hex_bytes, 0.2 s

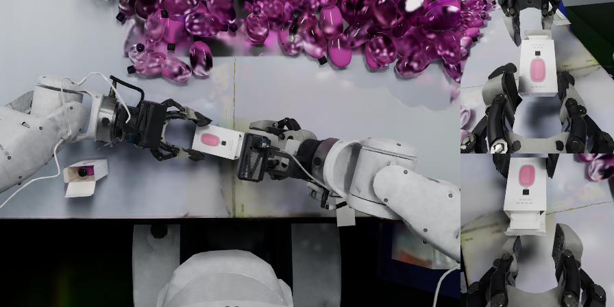R 34 805 -72, -70 71 14, 20 0 98, 44. L -58 803 -66, 97 15 -20, -21 0 -98, 51. Camera 863, -1 99 -12, 100 1 0

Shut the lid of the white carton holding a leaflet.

86A7FB7E97FF7F7805A0D8048007FC8008008009B8
